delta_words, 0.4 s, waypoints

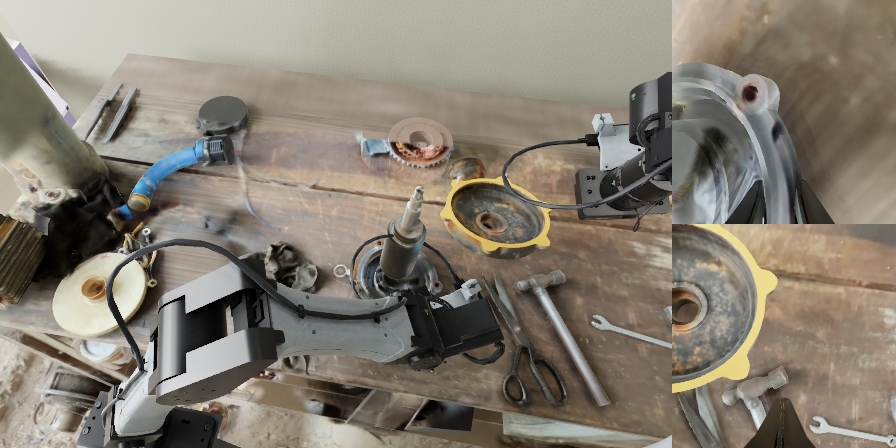R 394 496 358, 19 91 38, 98 -18 -7, 0. L 151 677 265, 19 77 60, 49 46 -74, 17. Camera 709, 0 84 55, 100 0 0

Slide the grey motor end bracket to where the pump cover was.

R right 0 ccw 1 L right 37 up 20 near 36 tipaway 1 cw 2 tipright 4 close 17
